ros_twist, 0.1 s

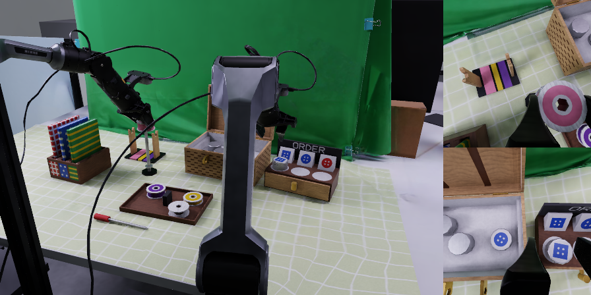R 516 -239 148, 57 -7 -82, -13 -99 -1, 49. L 450 114 166, 54 -21 -82, -37 -93 0, 50. Camera -370 -413 490, 87 31 -39, 34 -94 0

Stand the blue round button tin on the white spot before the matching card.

right_twist: {linear: {x: 0.021, y: 0.131, z: -0.006}, angular: {x: 0.04, y: 0.17, z: -0.04}}
right_gripper: {position: 0.048}
left_twist: {linear: {x: 0.006, y: 0.001, z: -0.015}, angular: {x: 0.00, y: 0.00, z: 0.00}}
left_gripper: {position: 0.008}
